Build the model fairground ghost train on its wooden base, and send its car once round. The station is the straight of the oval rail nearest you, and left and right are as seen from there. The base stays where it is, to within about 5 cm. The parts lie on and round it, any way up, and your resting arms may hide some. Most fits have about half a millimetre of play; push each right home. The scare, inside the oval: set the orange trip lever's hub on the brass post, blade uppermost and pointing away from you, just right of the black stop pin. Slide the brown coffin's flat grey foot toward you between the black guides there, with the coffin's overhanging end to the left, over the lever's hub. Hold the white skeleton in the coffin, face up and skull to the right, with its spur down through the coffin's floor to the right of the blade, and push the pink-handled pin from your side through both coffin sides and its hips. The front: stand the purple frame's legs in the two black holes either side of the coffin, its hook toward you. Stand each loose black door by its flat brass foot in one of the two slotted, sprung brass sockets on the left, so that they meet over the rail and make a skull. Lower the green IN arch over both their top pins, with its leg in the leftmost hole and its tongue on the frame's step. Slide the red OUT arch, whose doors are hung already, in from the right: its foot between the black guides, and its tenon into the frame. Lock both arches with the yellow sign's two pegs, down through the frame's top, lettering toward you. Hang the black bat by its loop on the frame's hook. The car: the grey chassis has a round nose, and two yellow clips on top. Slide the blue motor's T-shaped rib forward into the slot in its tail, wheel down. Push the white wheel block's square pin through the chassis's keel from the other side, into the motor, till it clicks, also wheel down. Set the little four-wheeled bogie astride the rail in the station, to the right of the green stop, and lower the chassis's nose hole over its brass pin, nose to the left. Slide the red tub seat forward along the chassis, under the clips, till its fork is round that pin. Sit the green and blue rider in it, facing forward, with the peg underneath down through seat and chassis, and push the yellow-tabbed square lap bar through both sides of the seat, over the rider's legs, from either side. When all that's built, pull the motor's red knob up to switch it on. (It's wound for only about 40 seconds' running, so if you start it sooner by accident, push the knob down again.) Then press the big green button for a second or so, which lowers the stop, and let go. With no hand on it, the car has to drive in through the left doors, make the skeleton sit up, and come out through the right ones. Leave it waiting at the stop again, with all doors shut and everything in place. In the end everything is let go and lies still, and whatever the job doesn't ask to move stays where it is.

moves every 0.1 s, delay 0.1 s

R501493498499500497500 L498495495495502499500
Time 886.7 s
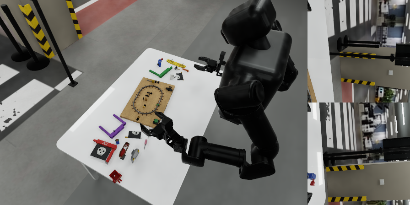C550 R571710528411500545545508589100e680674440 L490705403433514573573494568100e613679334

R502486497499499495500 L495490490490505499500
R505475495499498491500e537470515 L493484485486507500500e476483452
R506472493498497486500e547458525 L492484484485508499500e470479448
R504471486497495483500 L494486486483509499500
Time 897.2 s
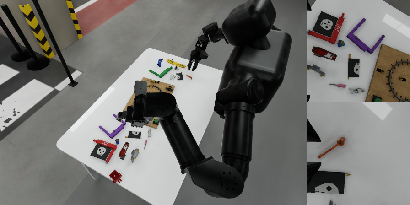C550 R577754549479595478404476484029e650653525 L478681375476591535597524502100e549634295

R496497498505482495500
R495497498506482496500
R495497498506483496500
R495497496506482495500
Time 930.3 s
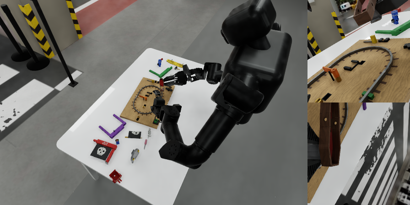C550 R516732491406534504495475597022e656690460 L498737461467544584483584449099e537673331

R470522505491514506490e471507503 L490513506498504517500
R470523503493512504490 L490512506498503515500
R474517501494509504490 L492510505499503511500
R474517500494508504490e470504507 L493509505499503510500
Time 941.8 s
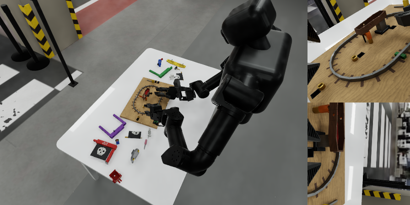C550 R504754492409524534535500594031e630689485 L490741438453563562511574433028e539668322

L498497478498488487500
L498498478498488487500
L498498478498488486500
L498498477498488486500
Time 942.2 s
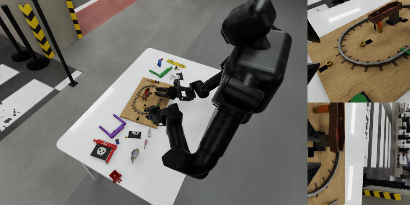C550 R504754492409525534535500594031e630689485 L490741429456573553534568435028e539666319

L497499477498488487500e504497493
L498501478497488487500e504498494
L498501478498488486500
L498500479498488486500
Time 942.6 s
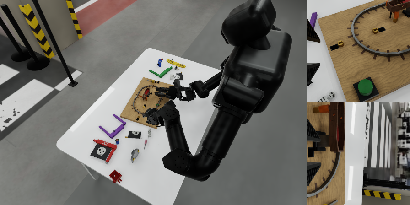C550 R504754492409525534535500594031e630689485 L491742419466584542561554442028e540663316

L496502476498488487500
L498503477498488487500
L497504475497487486500
L497504475497488486500
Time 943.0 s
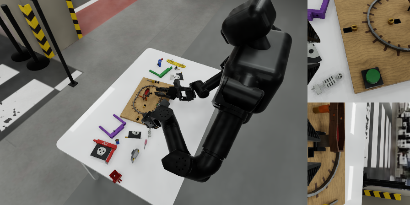C550 R504754492409525534535500594031e630689485 L491744410477591534580537453028e540662314

L496506474498488487500
L496507473498487487500
L497508472497487486500
L496508472497488487500
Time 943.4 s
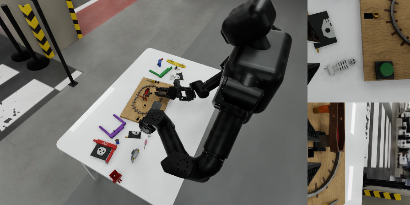C550 R504754492409525534535500594031e630689485 L491747401490595529592521466028e540661314

L495505482498493493500
L496506484499494494500
L499507484499494493500
L498507484499494494500
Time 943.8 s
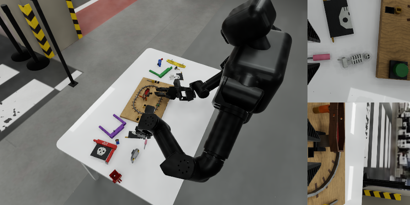C550 R504754492409525534535500594031e630689485 L491750392500597526597507477028e540660313

L498505488499495495500
L499502492499497497500
L499503497
L499505499500499499500
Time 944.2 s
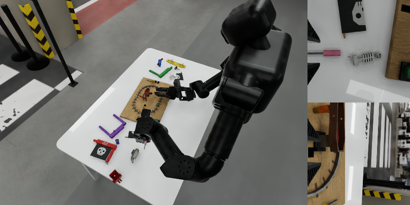C550 R504754492409525534535500594031e630689485 L491752389503597525598502481028e540660313

L500507499
L500507500
L500507500500499499500e504507504
L500506500e503507504
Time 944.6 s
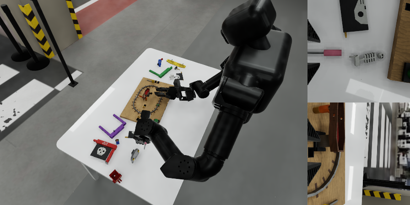C550 R504754492409525534535500594031e630689485 L491755388504597525599501483028e541662314

L500503500
hold
L498499501
L498499501
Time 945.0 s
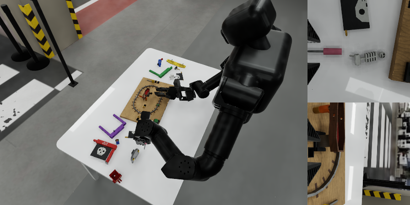C550 R504754492409525534535500594031e630689485 L491756388504597525599500483028e541663315

L498499501
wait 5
L500505502
L500510503
L502514503
L502515503
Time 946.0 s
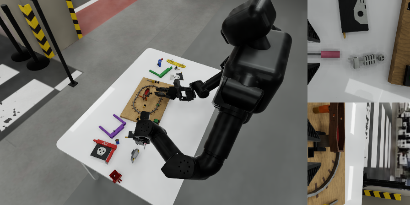C550 R504754492409525534535500594031e630689485 L490759389504597525599500483028e541665316

L502510502
L502508501
L501508501
L502509502
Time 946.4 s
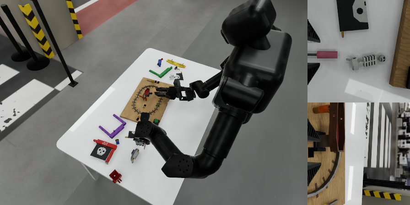C550 R504754492409525534535500594031e630689485 L490762390504597525599500483028e541667318

L502509502
L502507501
L502507501
L502507502
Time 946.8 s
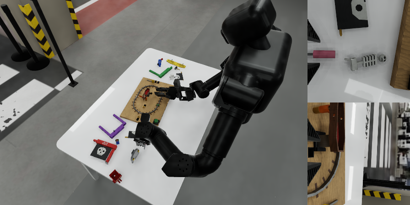C550 R504754492409525534535500594031e630689485 L490765391504597525599500483028e542668319

L502506502
L502504500
L501502500
L502501500500500499472
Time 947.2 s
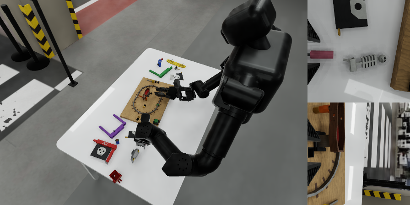C550 R504754492409525534535500594031e630689485 L490766391504597525599500483028e542669320

L502501500501500499472
L502501500500501499480
L501501498500500500490
L501501498500500500490
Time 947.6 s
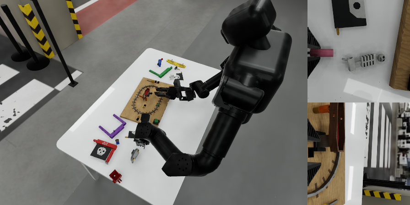C550 R504754492409525534535500594031e630689485 L491766392504597526599500483011e542669320

L501501499500500500490
hold
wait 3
R504493496497498498500 L500495499
R508487493495496496500 L500489499
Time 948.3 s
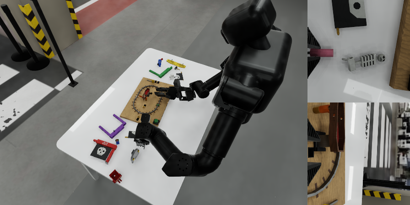C550 R504754492409527532534501594031e633688488 L491766391504597525599500483011e542668319

R512478489492493495500 L500478506501501501490
R514473486489491493500 L500471511503502502490
R512472487489490493500 L505473522506506503490
R509473488490491494500 L509478529508510505490
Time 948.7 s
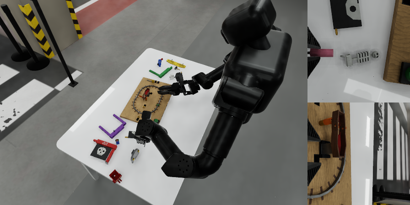C550 R510746488410540518524511596031e641681500 L492758394504596528598502479011e541666317

R507480491492493495500 L509483528507509505490
R507479492491493494500 L508483526508510505490
R509478491490491493500 L510481531510512506490
R505479495494494496500 L507486521507508504490
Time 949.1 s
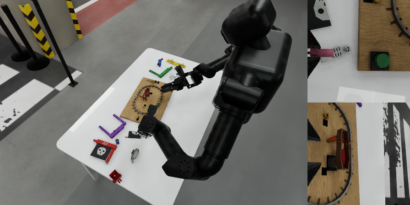C550 R515739483414551501515523596031e645673510 L497752405502592538593512465011e542665316

R506480495493494495500 L507485522507509505490
R510480490489491492500 L508482528509512507490
R509473494489490492500 L512480532511514507490
R509472493489490492500e499480517 L513482531511514507490
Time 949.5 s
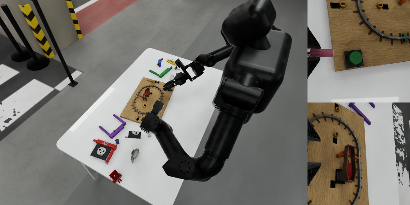C550 R519733479420558486508534594031e646666517 L500746414502588547586522455011e542664315

R510473492488490492500e497482514 L511482530511514507490
R510472493488490492500 L511482530511514507490
R510472494489490492500 L510482530511514507490
R510473494489490492500 L512482530511514507490
